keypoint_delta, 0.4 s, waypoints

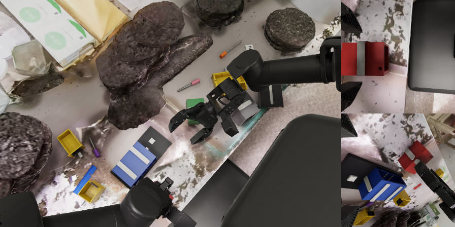R 20 862 191, -69 52 -51, -69 -70 21, 108. L -41 878 2, 1 100 2, -64 2 -77, 87. Camera 946, 0 95 31, 100 0 0

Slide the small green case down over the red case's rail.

R489471520543544574538563463 L460479451530527564543439585
